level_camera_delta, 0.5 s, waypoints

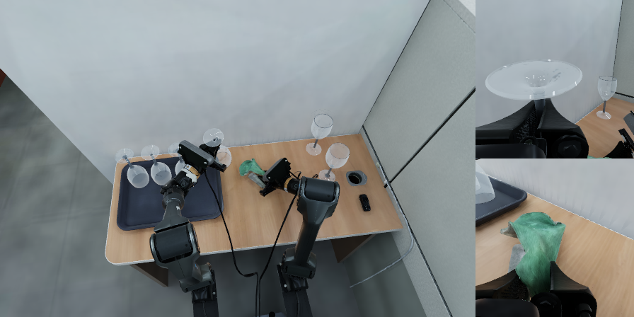R 76 1006 559, -62 53 58, 68 0 73, 25. L -89 781 565, 56 1 83, 83 3 -56, 8. Camera 1047, -2 84 54, 100 3 0

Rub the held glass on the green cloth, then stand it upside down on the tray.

R506518494491513489475 L386492412516424490492
